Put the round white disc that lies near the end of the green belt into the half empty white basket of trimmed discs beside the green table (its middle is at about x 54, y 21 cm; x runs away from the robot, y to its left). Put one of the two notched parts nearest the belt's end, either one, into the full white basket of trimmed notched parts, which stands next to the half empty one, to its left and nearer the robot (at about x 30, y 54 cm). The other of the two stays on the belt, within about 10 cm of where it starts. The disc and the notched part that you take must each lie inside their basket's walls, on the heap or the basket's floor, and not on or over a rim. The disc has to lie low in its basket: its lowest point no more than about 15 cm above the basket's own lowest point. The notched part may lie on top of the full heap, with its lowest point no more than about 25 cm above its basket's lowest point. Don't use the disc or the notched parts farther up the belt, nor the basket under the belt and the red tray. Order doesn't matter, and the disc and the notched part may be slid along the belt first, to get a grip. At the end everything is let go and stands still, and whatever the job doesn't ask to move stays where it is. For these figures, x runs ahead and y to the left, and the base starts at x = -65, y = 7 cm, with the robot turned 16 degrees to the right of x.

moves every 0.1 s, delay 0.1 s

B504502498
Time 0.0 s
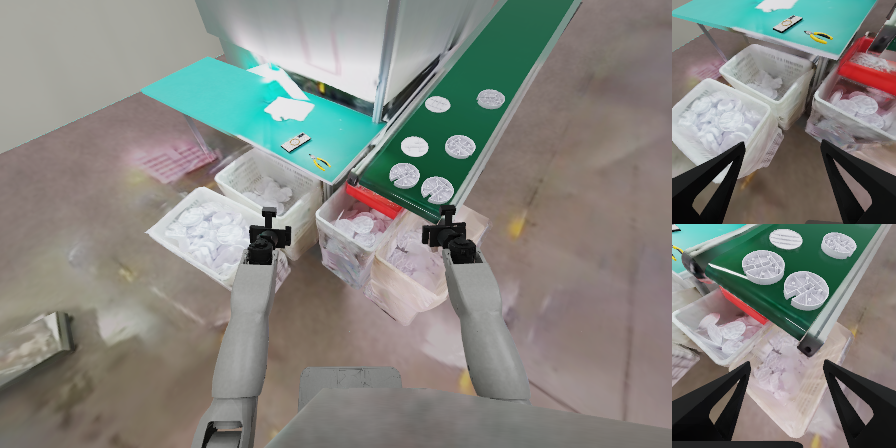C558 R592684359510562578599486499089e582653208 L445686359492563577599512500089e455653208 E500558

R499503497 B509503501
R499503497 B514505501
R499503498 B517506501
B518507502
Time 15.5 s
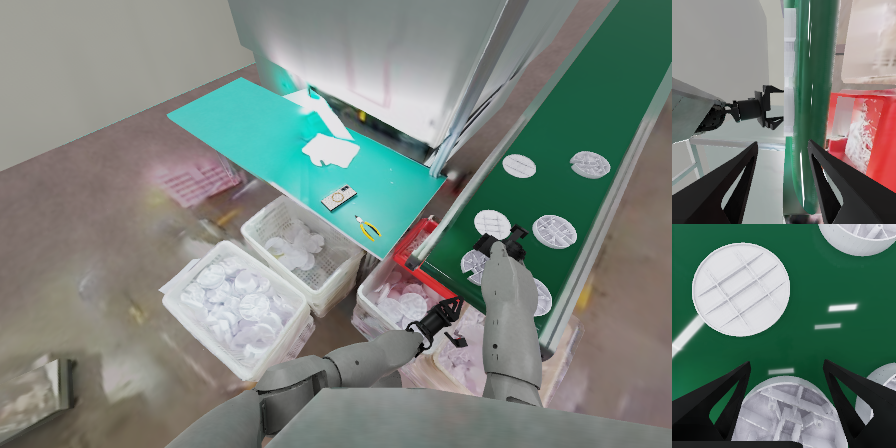C558 R646698340543580542569500428089e579652218 L604702299581488558508599509059e477649231 E500558

R499507501 L509505511
R498507501 L510498507
R501506500 L508496504
R496503496 L503497501
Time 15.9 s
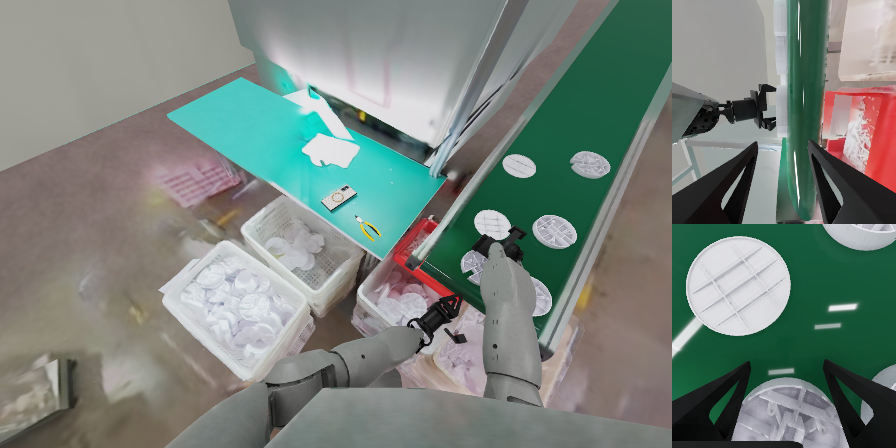C558 R645700341543580542569500428089e580652217 L606705302581489558507599509059e480648234 E500558

R491503492e504501487
R483504484e500501479 L499500502
R478506479
R477507474
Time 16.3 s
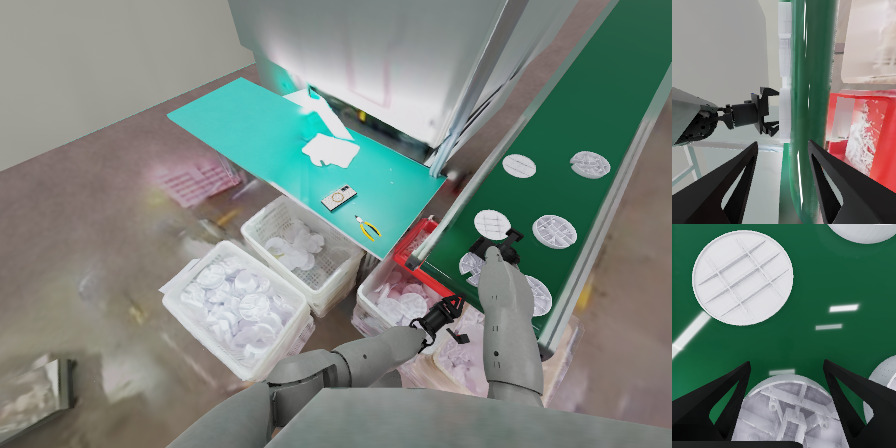C558 R642700338543579543569501428089e580652213 L607704302581489558507599509059e481648234 E500558

R473508473 L499500502
R470508473 L499500502
R470508473 L499500501
R472508474
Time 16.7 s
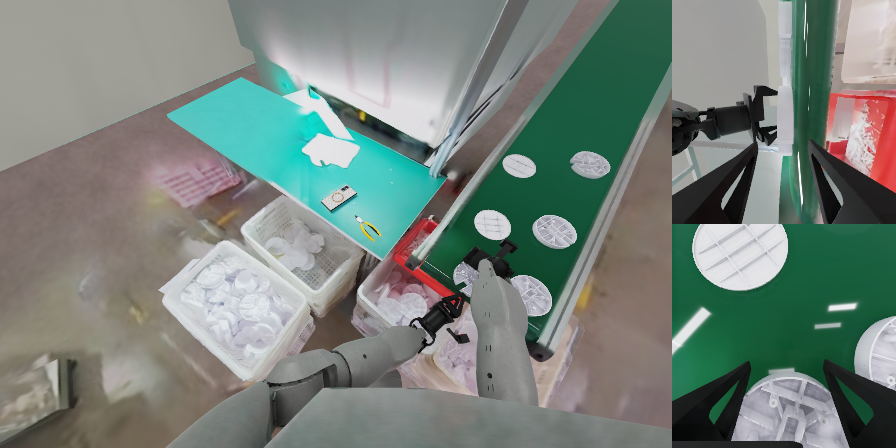C558 R633701329544579543569501428089e575653203 L607704302581489558507599509059e481648234 E500558

R473509475e492497471
R479508480e497498477
R485507485
R495498494
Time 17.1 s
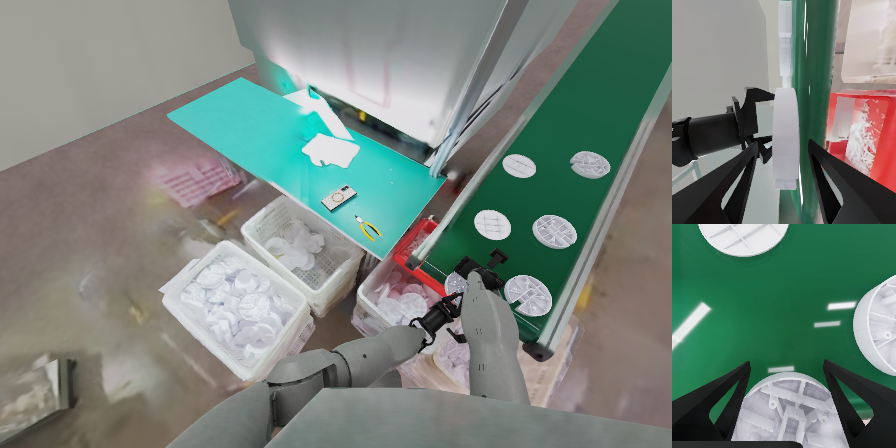C558 R625702321544579543569500428089e571652194 L607704302581489558507599509059e481648234 E500558

R500491499
R500491502
R502490504
R502490504
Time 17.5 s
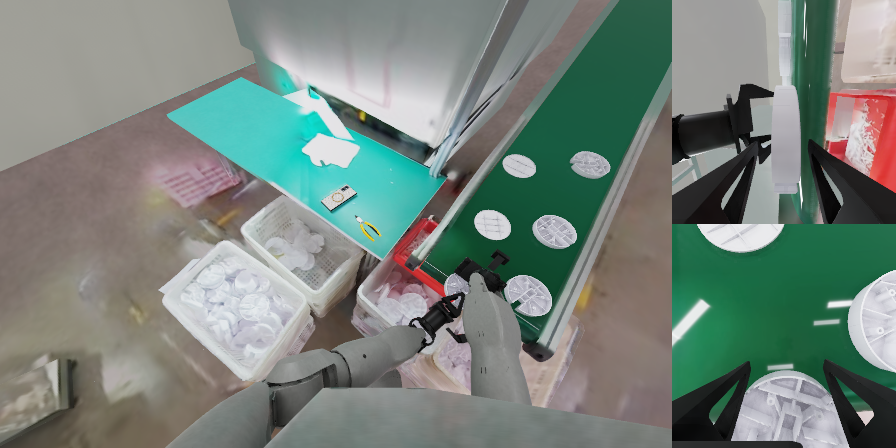C558 R625702319543580541570500428089e571652193 L607704302581489558507599509059e481648234 E500558

R502489505
R501489505
R501490505e506500502
R501491504e507500502
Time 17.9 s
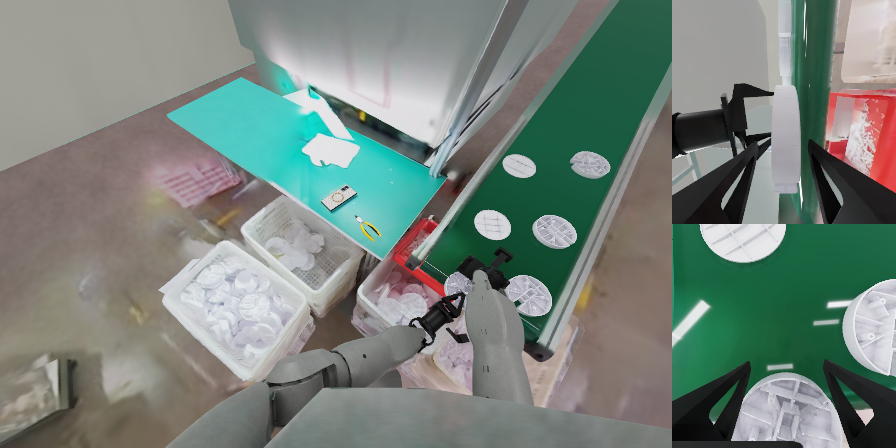C558 R626699320543580541569500428089e571652194 L607704302581489558507599509059e481648234 E500558

R503491504
R502492504
R499495504
R499497502
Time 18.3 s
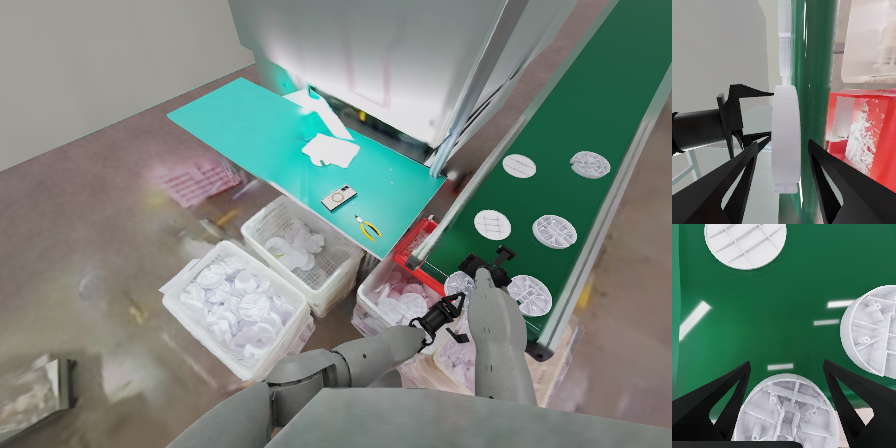C558 R626697321543580541569500428089e572652195 L607704302581489558507599509059e481648234 E500558

R499498501
R499498501
hold
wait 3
R508494509 L500500500500500500460
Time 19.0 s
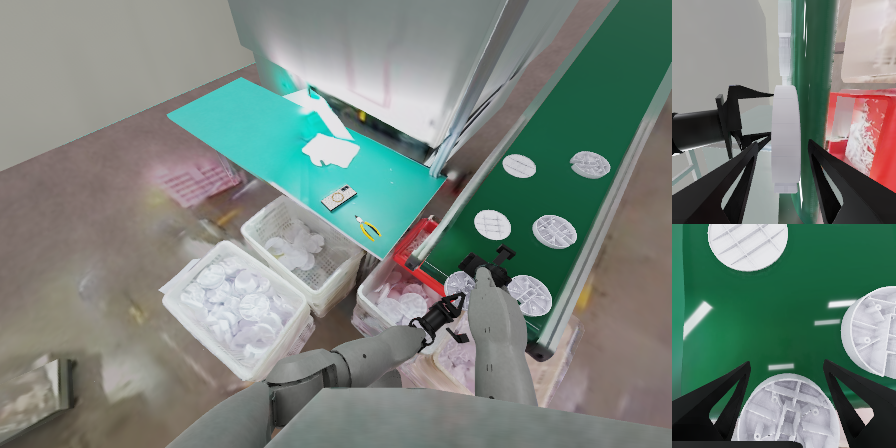C558 R626696321543580542570501428089e573652196 L607704302581489558507599509059e481648234 E500558

R516489518 L500500500500500500460
R525484535499496500500 L500500500500500500460
R529484546498492501500 L500500500500500500476
R531487553497489501500 L500500500500500500479
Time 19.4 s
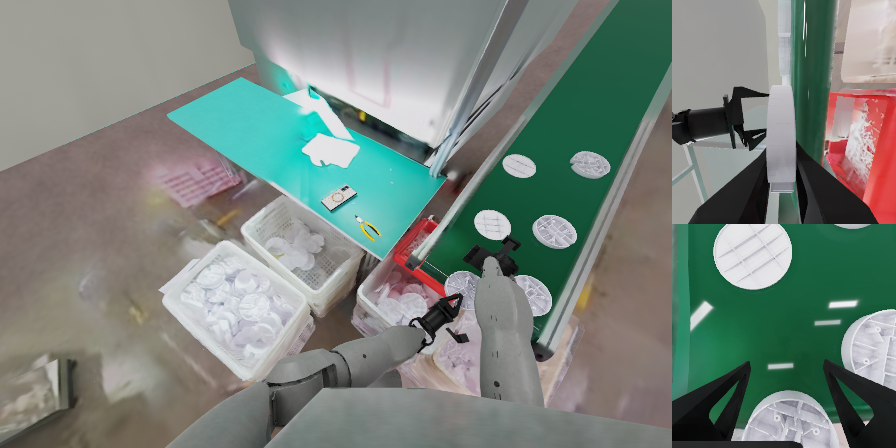C558 R631693329540582541572500431089e578652203 L606704302581489558507599509022e481648234 E500558

R533489555496488500500 L500500501500500500479
R532492555495486500500 L499498500500500500480
R530492556494486501500e585471545 L499494499
R533491559494484501500e595458549 L495486499499499500490
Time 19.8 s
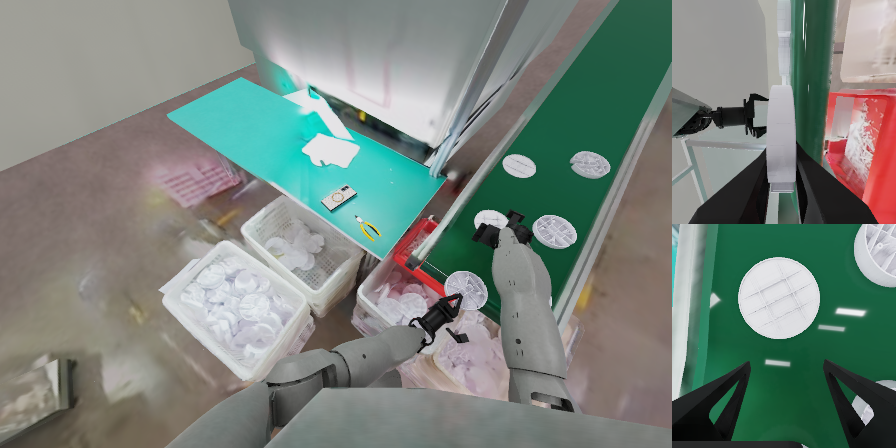C558 R640689349531585543582499443089e596649221 L606704302581489558507599508022e480648234 E500558

R542494563492482501500e601444559 L492480499
R548493568492483501500e595436569 L478474505498496501490
R554490573492483500500e585429579 L466474513496492502490
R558487573494487500500e570429582 L450473523493489502490
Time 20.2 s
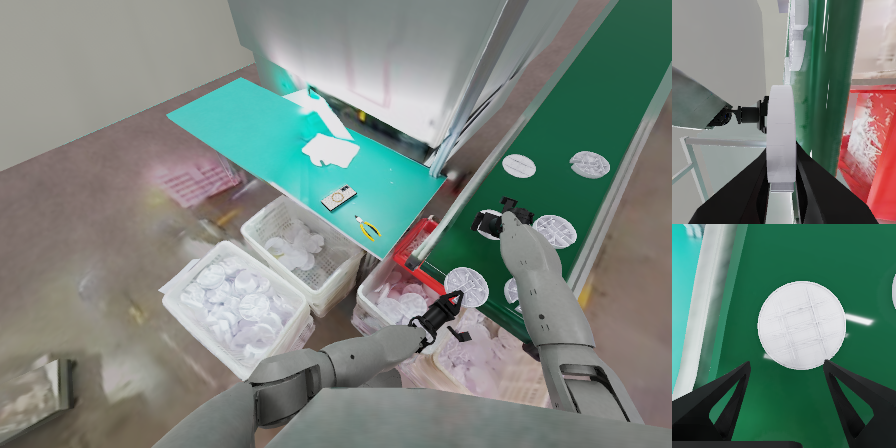C558 R642691362522588543590498457089e614641232 L602695304578492562505600506022e470649234 E500558

R561487570495491499500e553431583 L443477527491487504490
R558489561496495499500e540437574 L438478526492486504490
R553491553497498499500e529444567 L436479524492487503490
R546490541e523453552 L433487520491487503490
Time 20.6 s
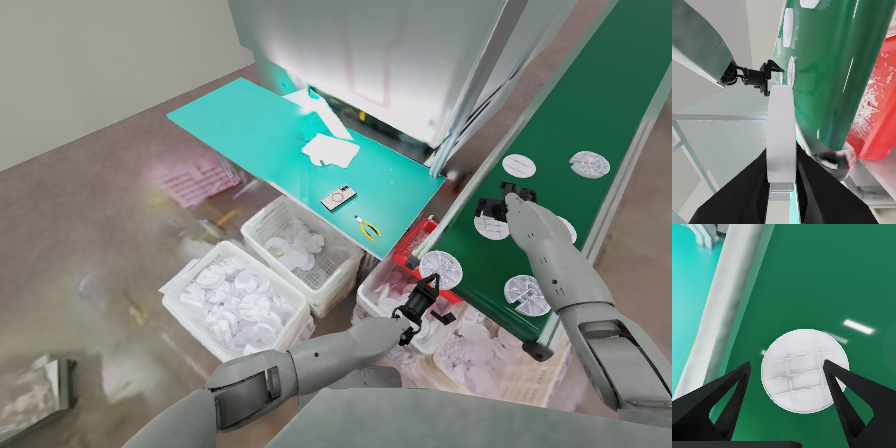C558 R648690377518589541594497466089e625629248 L580686315565505576500600494022e450649233 E500558

R539489529e519462538 L430492519492487504490e454494484
R532488519e516472524 L427497517492487504490e456492482
R524488510e513482512 L427499514491488504490
R512492504 L427499514491488504490
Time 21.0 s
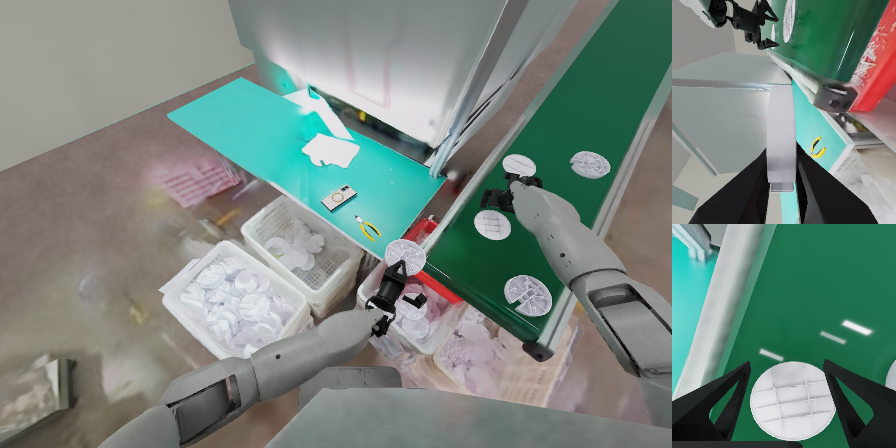C558 R657688386518590540594496466089e630619259 L552683324549518585497598481022e432646228 E500558

R503500500 L427497516492487504490
R497505498 L426496518492487504490
R497504498e507494500 L428496516491487504490e469488483
R499503498e509492500 L427496516492487504490e472488482
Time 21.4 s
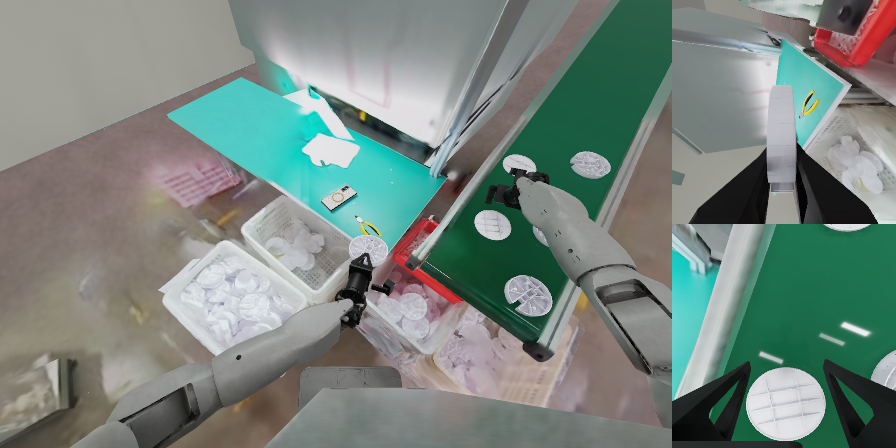C558 R658687387518589541594497466089e633617260 L523682331532532589497594467022e417641224 E500558

R504500499 L428498514492487504490
R508496501 L432502510490489504490
R505496502 L428499515491488505490
R502499501e507493501 L425494519493487505490e480488491
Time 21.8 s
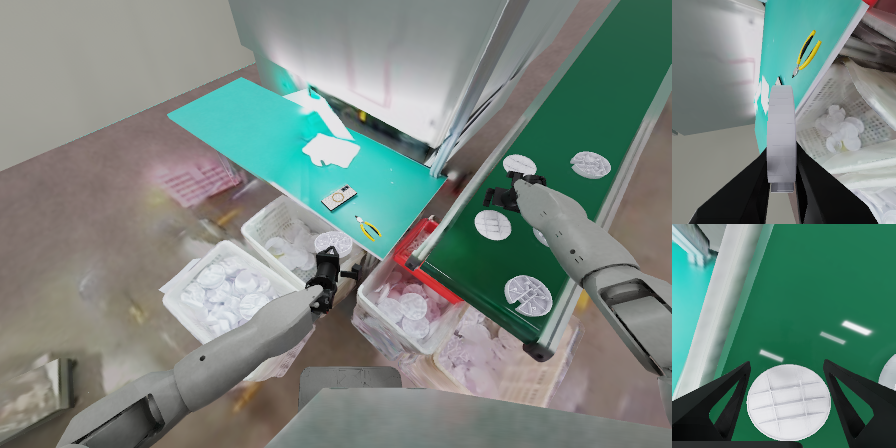C558 R658688386518590540594496466089e634615259 L495683337514546588499589454022e407635220 E500558

Re508491501 L427493519492487505490e484490490
R504497501 L443496513494489503490
R506495502 L461503504494493502490
R504498501 L480503501496496501490
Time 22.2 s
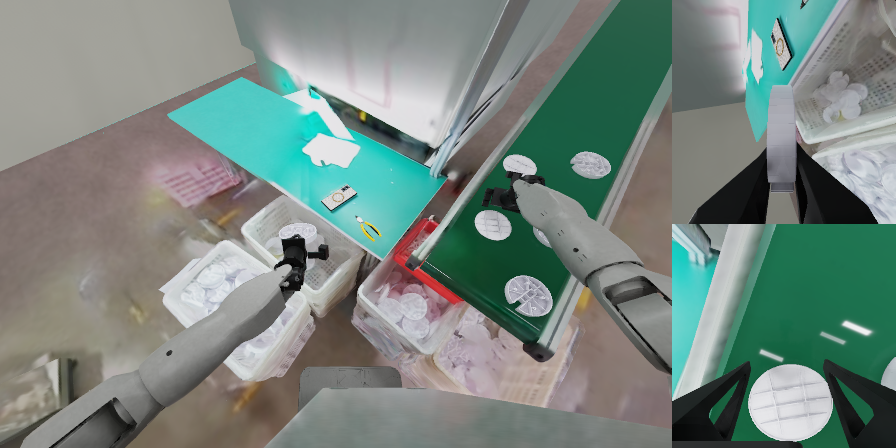C558 R657689386518590540594496466089e636613260 L467679345496554584503584446022e400631218 E500558

L492500501e501501497
Le503503496
hold
L503501499
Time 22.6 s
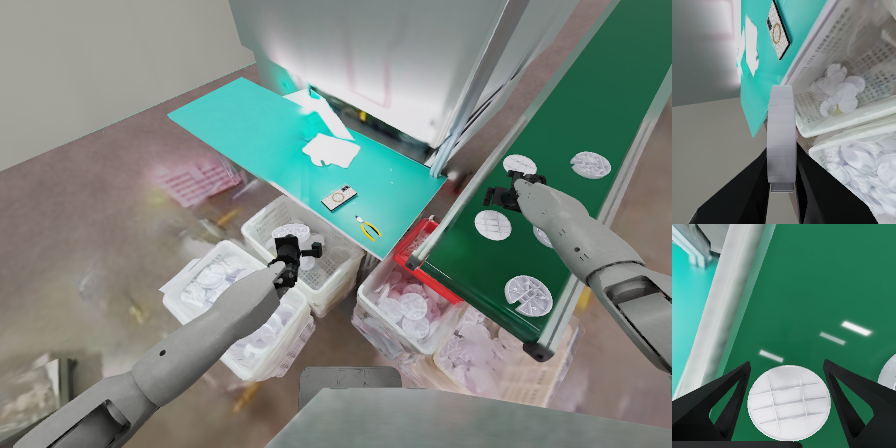C558 R658688386518590540594496466089e636613260 L462679345492556582504583444022e399630218 E500558

L503501499
L503500499
hold
hold
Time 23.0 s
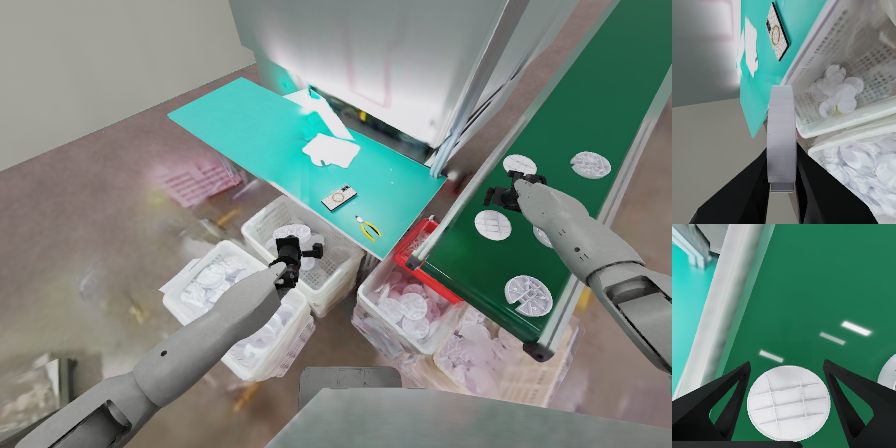C558 R658688386518590540594496466089e636613260 L463680345493556582504583444022e399630218 E500558

hold
R502506500
R503513500
R503517499
R500519500
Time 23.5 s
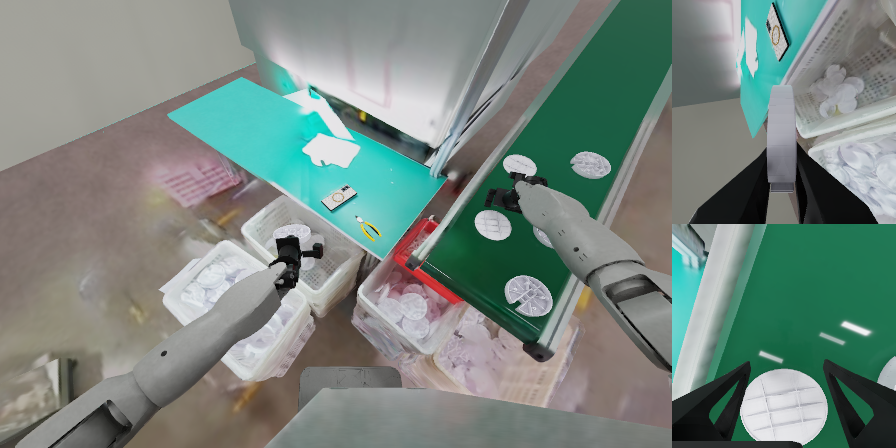C558 R660691386519590540594496465089e636613261 L463680345493556582504583444022e399630218 E500558

R496515502
R497510502
R498505502e501495505
R500504501e503494504
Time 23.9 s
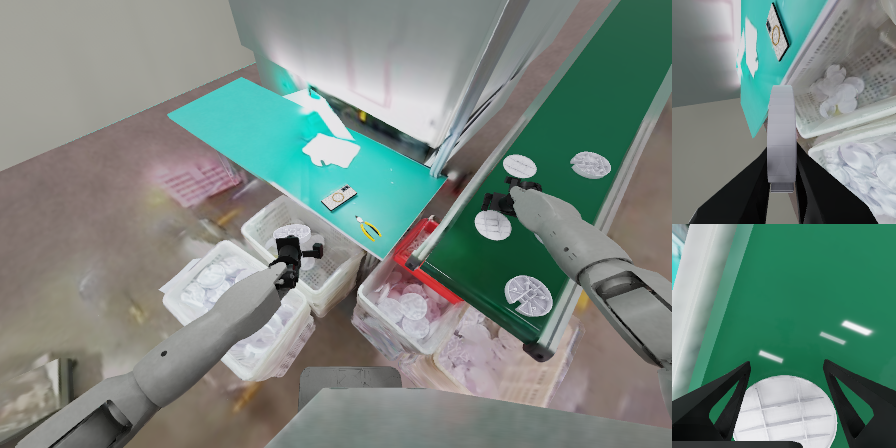C558 R660696386519590540594496466089e634614262 L463680345493556583504583444022e399630218 E500558

R500503497
R497504493
R493507486
R493507483
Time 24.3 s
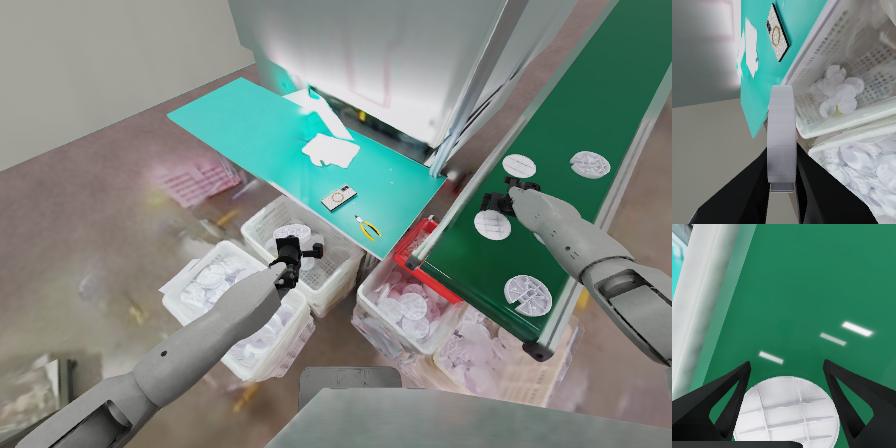C558 R659696386519589541594496466089e635613262 L463680345493556583504583444022e399630218 E500558

R490509477
R487509472
R482510467e519501469
R479510464e520499468
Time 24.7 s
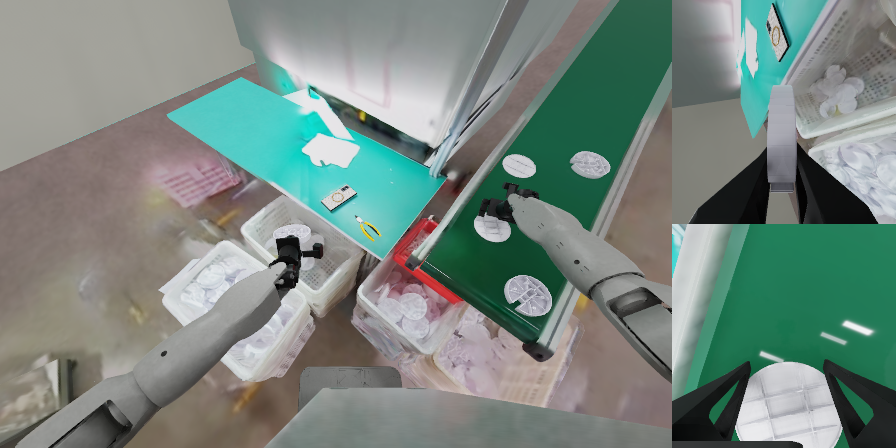C558 R655697379519589542593497465089e639615254 L463680345493556583504583444022e399630218 E500558

R487507473
R488508472
R483508469
R483509473
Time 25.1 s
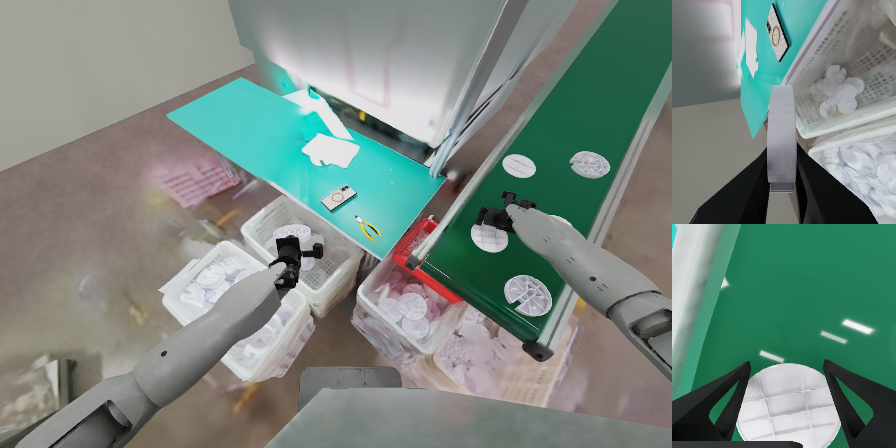C558 R650698370519589542593497465089e645614245 L463680345493556583504583444022e399630218 E500558

R486510472
R483508467
R485508472
R485509472
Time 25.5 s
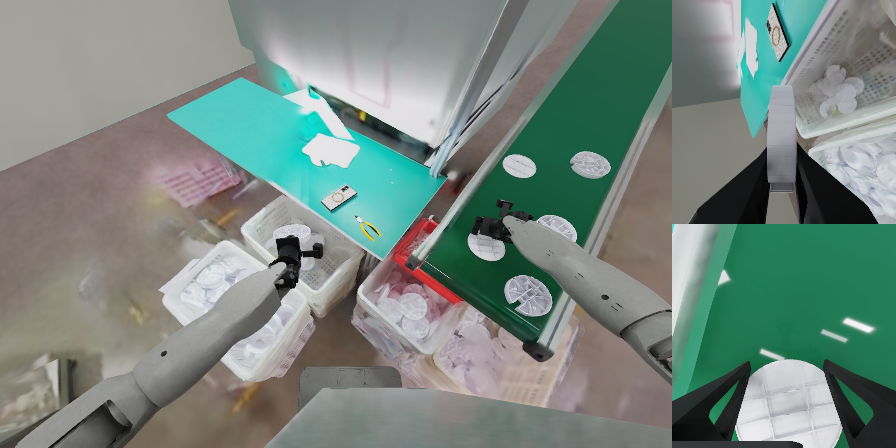C558 R644699360519589542594497465089e648614237 L463680345493556583504583444022e399630218 E500558

R484507468
R484508473
R484510471
R483507468
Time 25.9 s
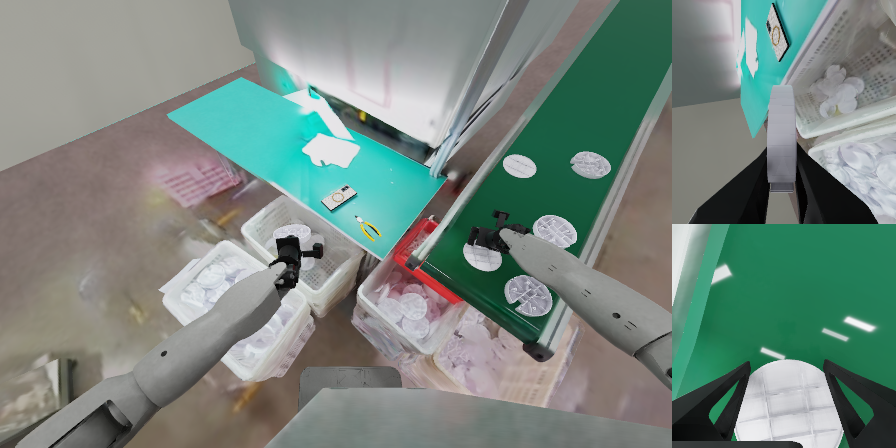C558 R639700352519589542594497465089e651614230 L463680345493556583504583444022e399630218 E500558

R484508472
R485509471
R484508468
R485507472
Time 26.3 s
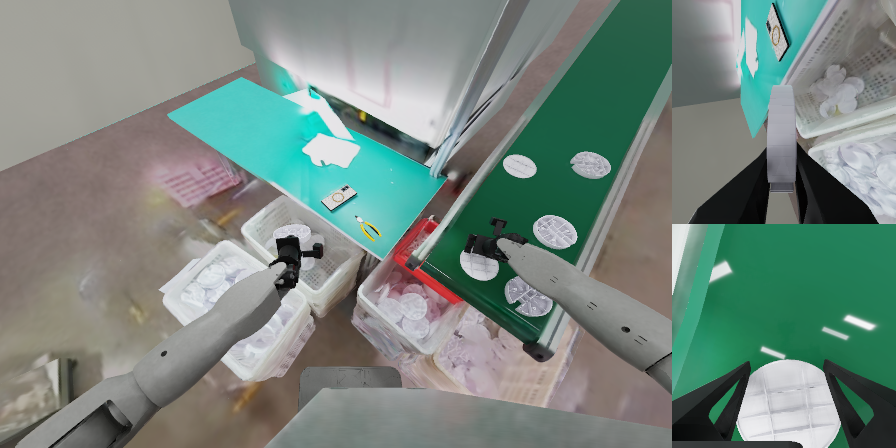C558 R634701343519589542594497465089e653613224 L463680345493556583504583444022e399630218 E500558

R484508471
R482507468
R484507473
R486507475
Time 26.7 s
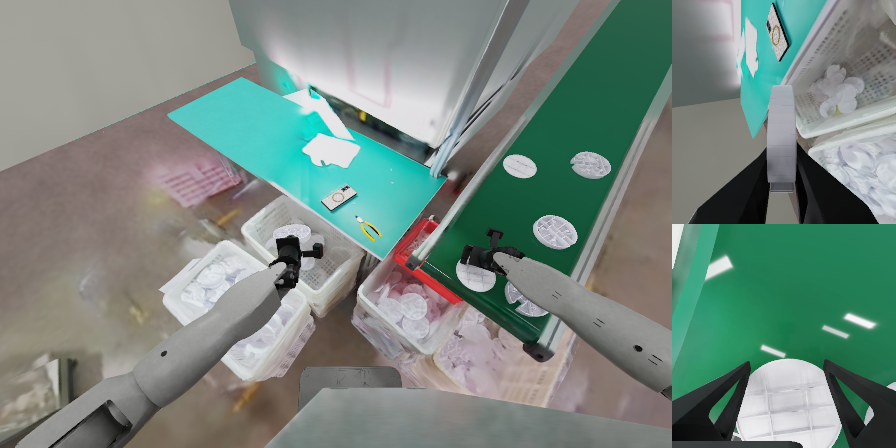C558 R628702334519589542594497465089e655612219 L463680345493556583504583444022e399630218 E500558

R486505475
R485506473
R486506475
R490505481
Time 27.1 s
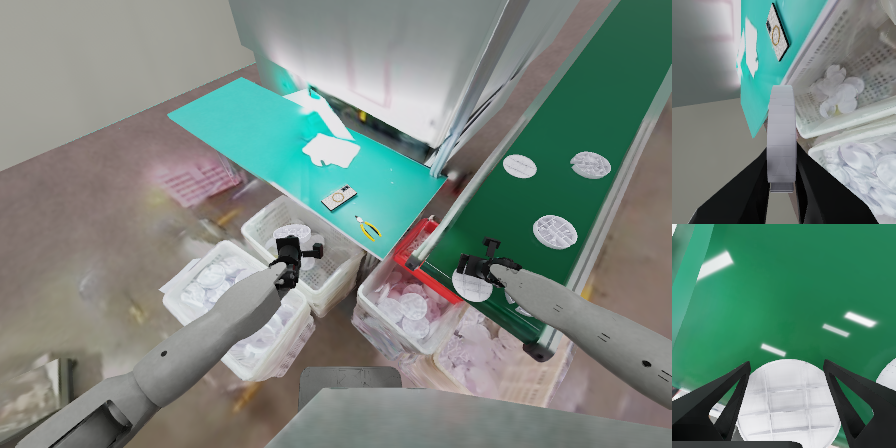C558 R623703326519589542594497465089e656611215 L463680345493556583504583444022e399630218 E500558

R492504485
R496494494
R498485500
R500476506
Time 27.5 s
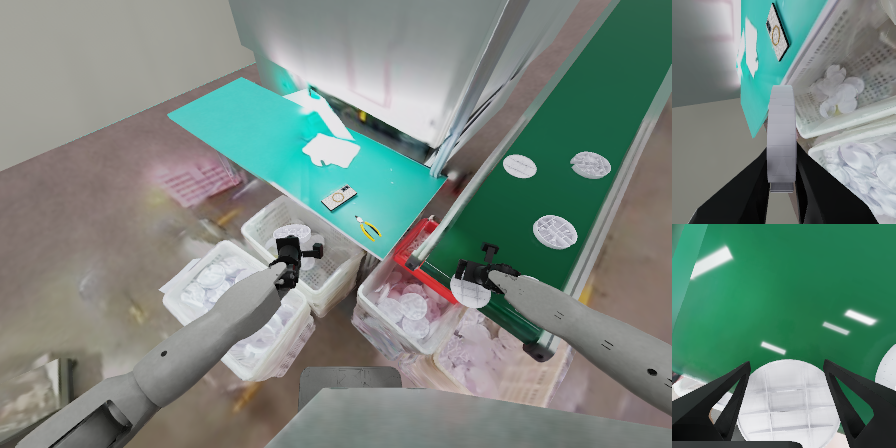C558 R621703322518589541594497465089e657610213 L463680345493556583504583444022e399630218 E500558

R503470510
R502481506
R500491503
R498499499
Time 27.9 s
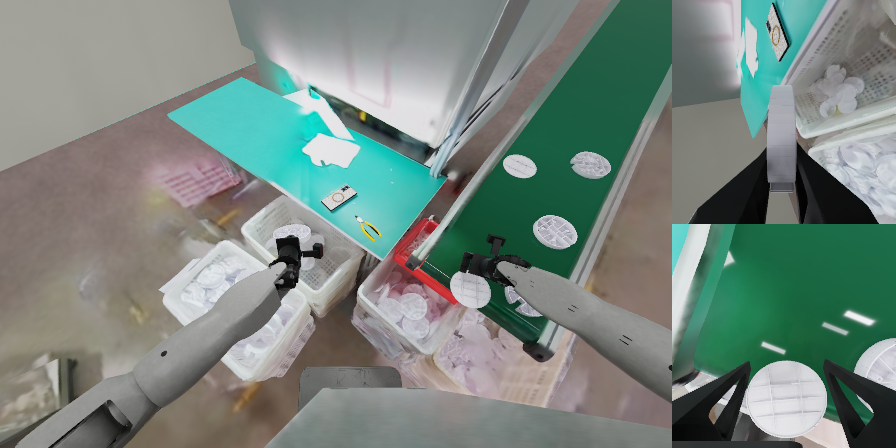C558 R622694325519589541594497465089e660606214 L463680345493556583504583444022e399630218 E500558

R497501498
R498502497
R498502497
R498502498
R499501499
hold
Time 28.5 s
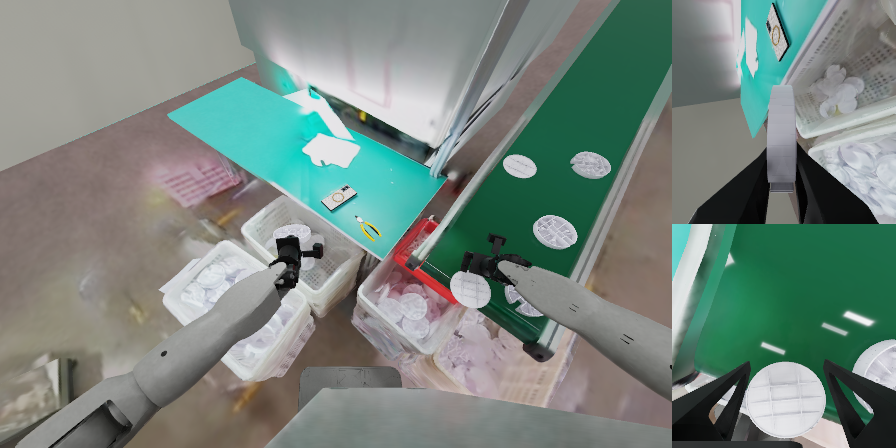C558 R622694325519589541594496465089e660606214 L463680345493556583504583444022e399630218 E500558

hold
hold
R498497495505503503460
R496494491510506506460
R494492481515509509471
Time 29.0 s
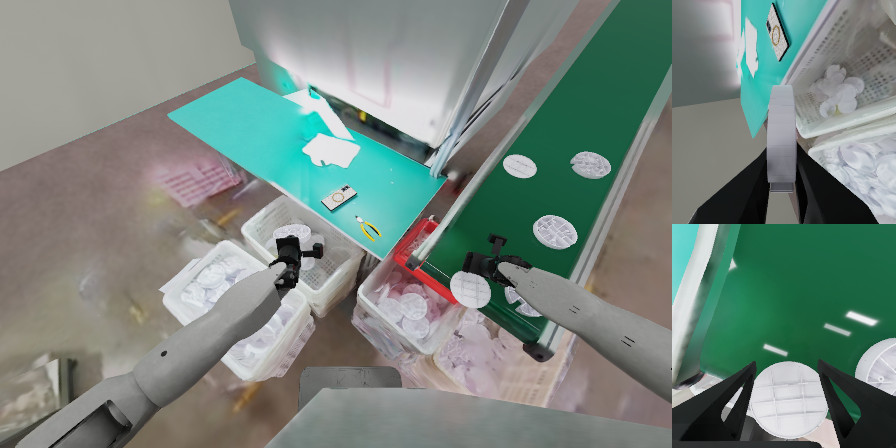C558 R621693325517588545593501462065e660605212 L463680345493556583504583444022e399630218 E500558

R496491475517511510492
R494489472520512512500
R493489470522513514500e510479466
R491490469524514515500e505486465
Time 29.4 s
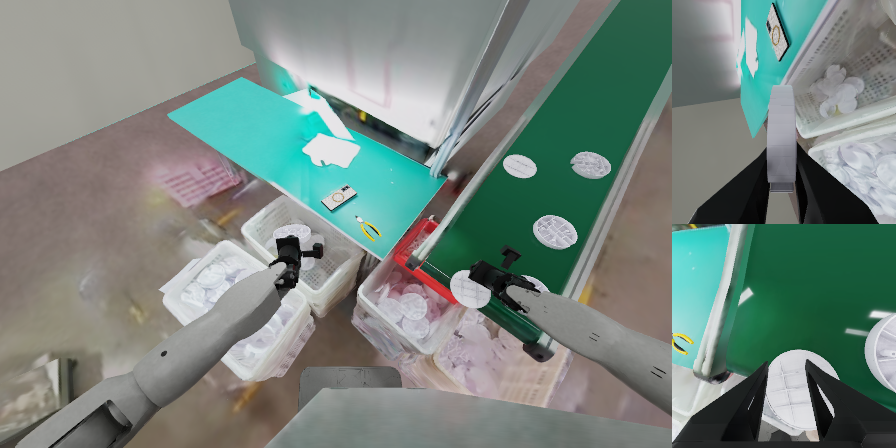C558 R619689319513578562585523453045e664600203 L463680345493556583504583444022e399630218 E500558

R491492469524514515500e500493463
R492495473519512512500e497497469
R491498471519513512500e490507465
R487501470520513513500
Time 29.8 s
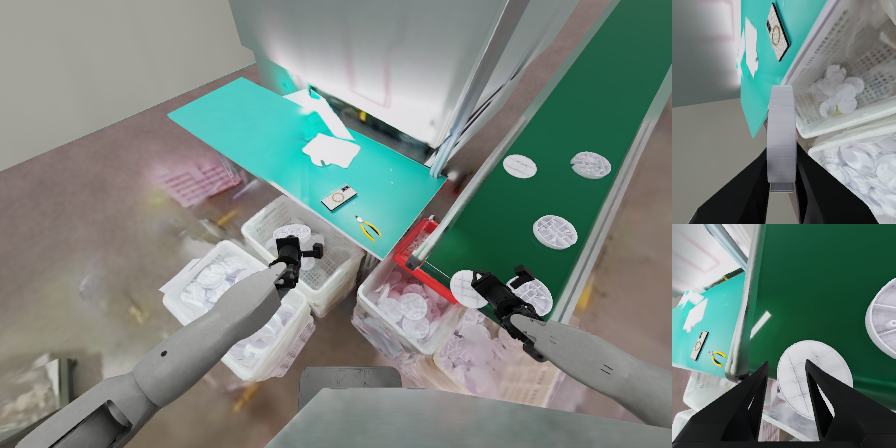C558 R617685312513561578573548451045e664598193 L463680345493556583504583444022e399630218 E500558

R484504469521513514500
R484507469519513514500
R486507471518513514500e446540438
R490504474520514513500e432543434
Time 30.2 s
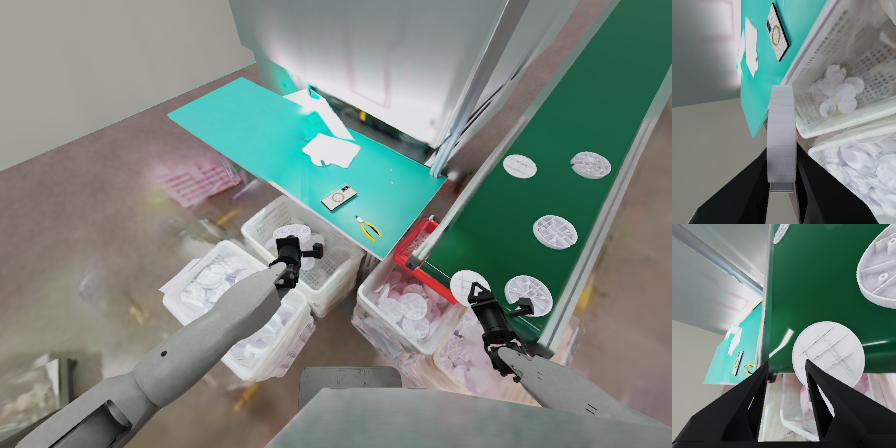C558 R611685302517539591554573459045e654606177 L463680345493556583504583444022e399630218 E500558

R488504473524515515500e414547431
R486507468528518517500e395550429
R487516464531521519500e373555431
R487525459534523522500e354557437
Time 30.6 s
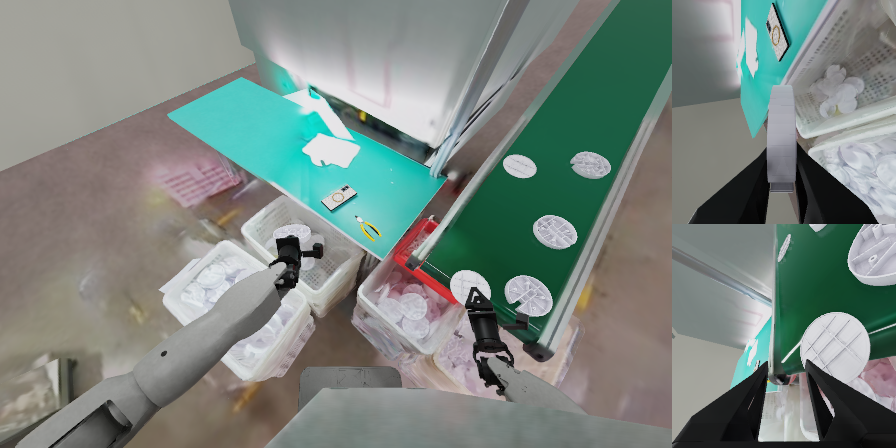C558 R608684299521525595542585468045e640616164 L463680345493556583504583444022e399630218 E500558

R486531457538526524500e337559447
R485537453542529526500e325559459
R485538452542529526500e327554470
R484539450542530526500e329550480
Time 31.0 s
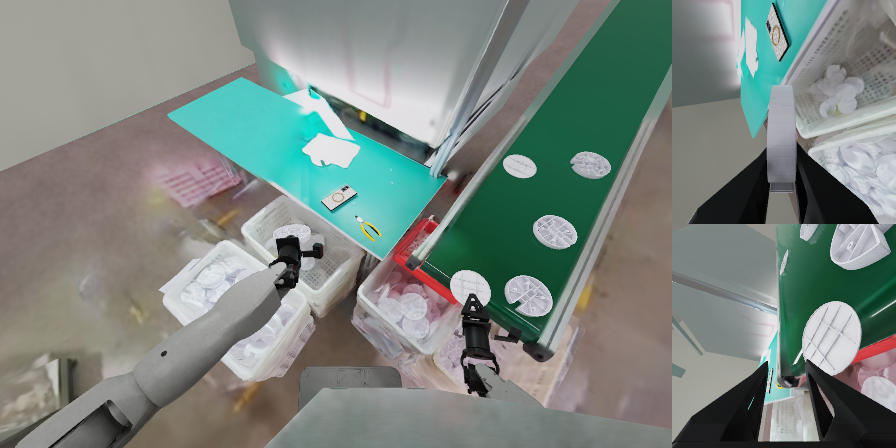C558 R606688296527512595530593480045e622625156 L463680345493556583504583444022e399630218 E500558

R485535454537527522500e348542486
R486531457532524519500e368534491
R487526461527521516500e388527494
R488521467521518513500e409520497
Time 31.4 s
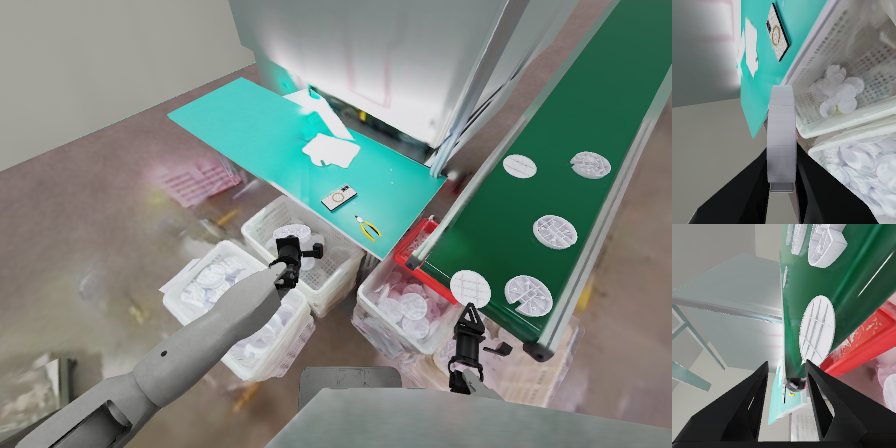C558 R605693291536500593517598494045e602632151 L463680345493556583504583444022e399630218 E500558

R489517473516515510500e429514499
R491513480510511507500e450509500
R493509489505506504500e471505501
R497503497
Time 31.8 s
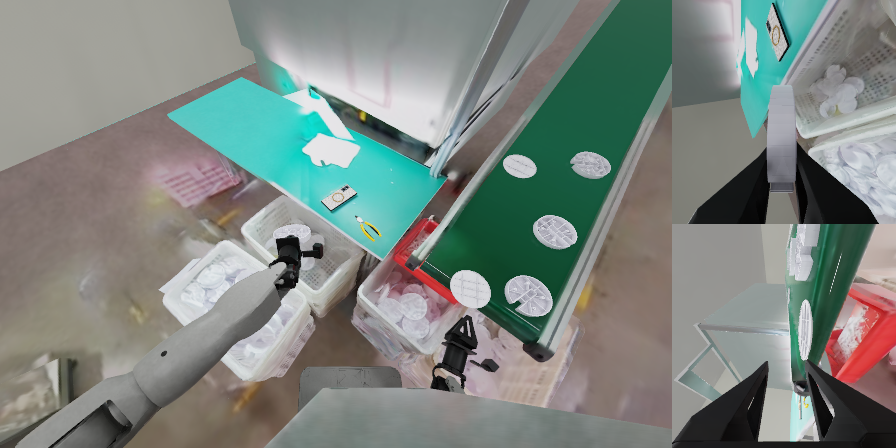C558 R602698283549490587507599507045e583636151 L463680345493556583504583444022e399630218 E500558

R503498501
R504497502
R501499502
hold
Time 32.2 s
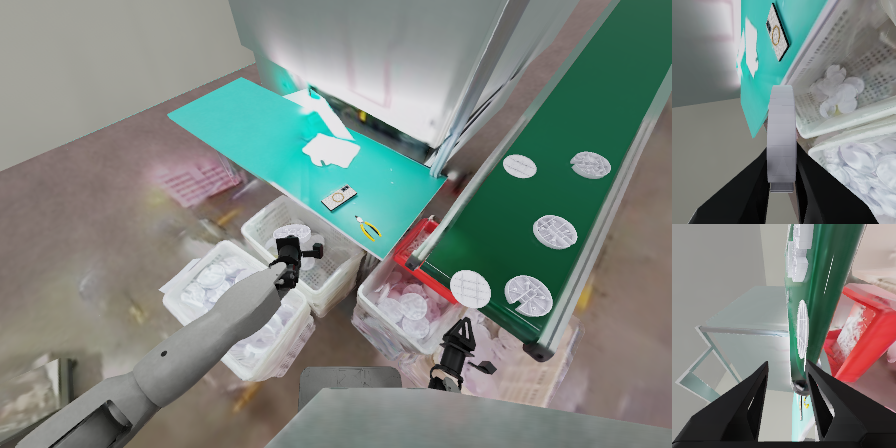C558 R602698283550490586507599507045e581636151 L463680345493556583504583444022e399630218 E500558

R501498501
R501498501
hold
R501507503
R502514504
R504521509
R506522512
R509516518e490512521
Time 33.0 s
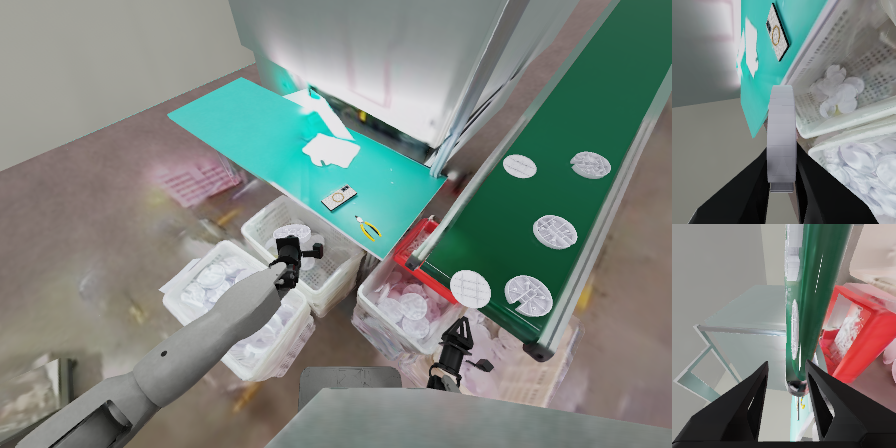C558 R603704285549490587507599508045e581639155 L463680345493556583504583444022e399630218 E500558

R511508522e492511520
R509501522
R506498520
R507498516
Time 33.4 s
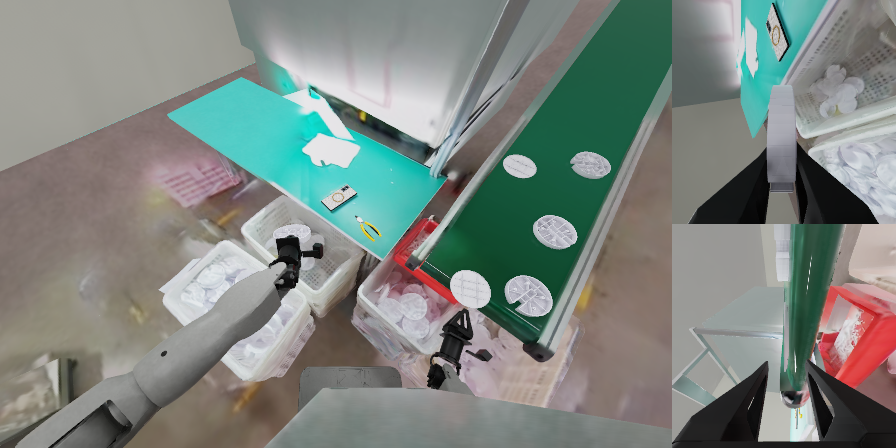C558 R607706292550489586507599508045e579642161 L463680345493556583504583444022e399630218 E500558

R505499510
R505499508
R505500508
R505500508
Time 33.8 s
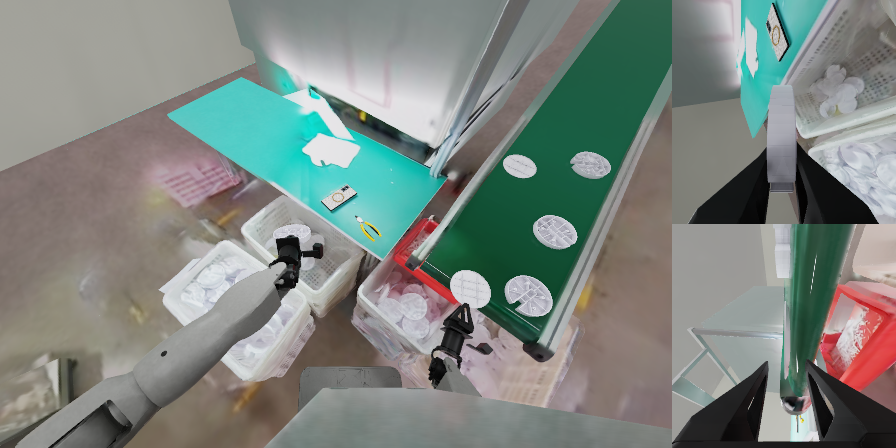C558 R609706296550489586507599508045e580643164 L463680345493556583504583444022e399630218 E500558

R505499508
R505499508
R505499508
R504499507e497502505
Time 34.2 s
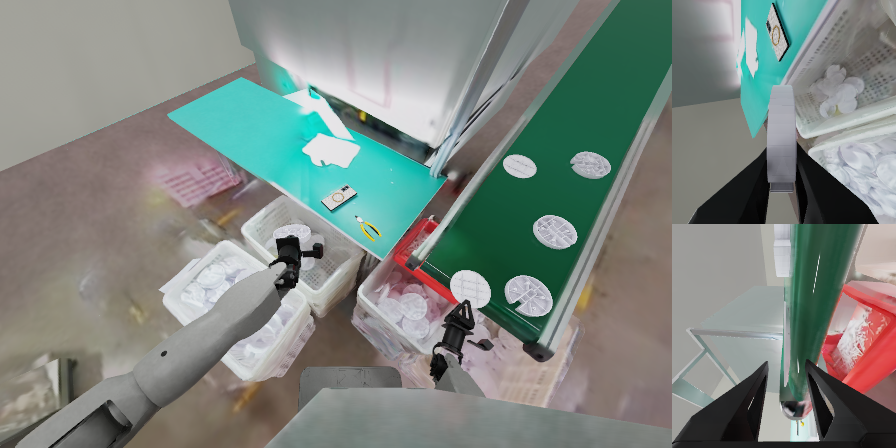C558 R610706298550489586507599508045e581644166 L463680345493556583504583444022e399630218 E500558

R503499504e496502503
hold
R497502501
R497502501
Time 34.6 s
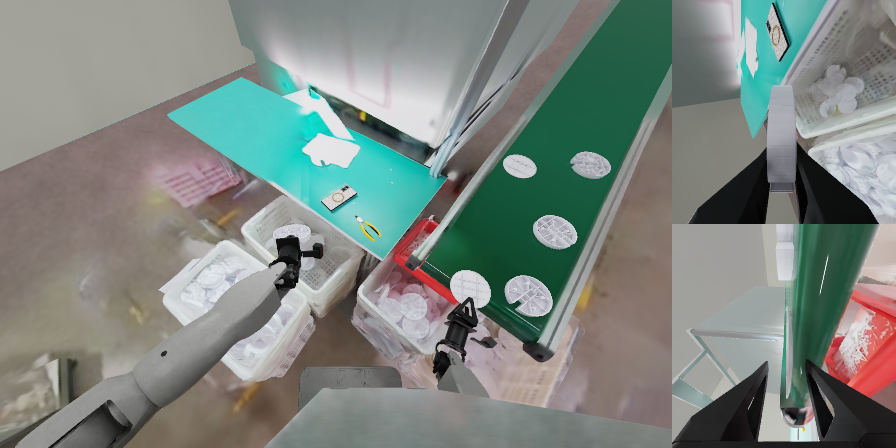C558 R612705300550489586508599509045e580645167 L463680345493556583504583444022e399630218 E500558

R498501500
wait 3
R498501501
hold
hold
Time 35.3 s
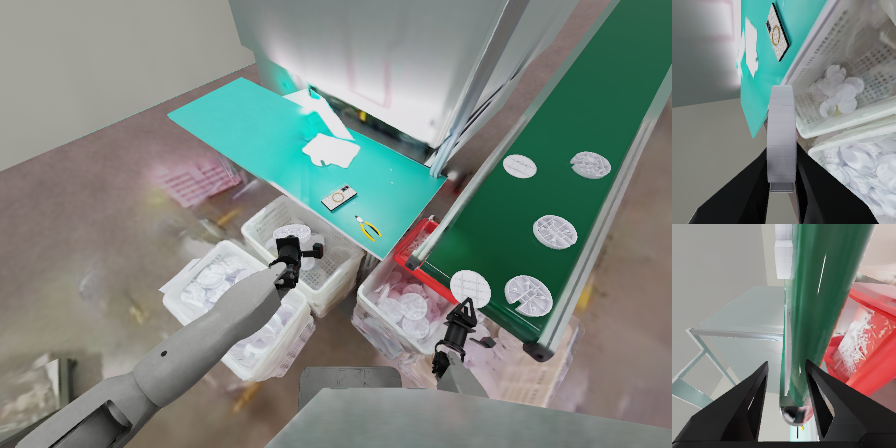C558 R612705300550489586508599508045e580645167 L463680345493556583504583444022e399630218 E500558

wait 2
R500500501500500500460
R500500501500500500460
R500500500500500500469
R500500500500500500490
